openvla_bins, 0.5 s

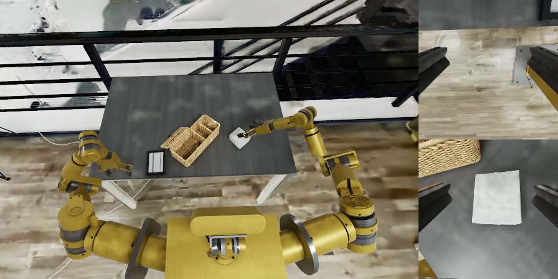R 199 -45 1296, -52 11 84, 72 -47 51, 91. L -460 186 1167, -1 52 86, 100 0 2, 91. Camera 1217, 0 -50 -87

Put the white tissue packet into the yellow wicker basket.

125 133 144 128 128 128 255 128 128 128 128 128 128 255
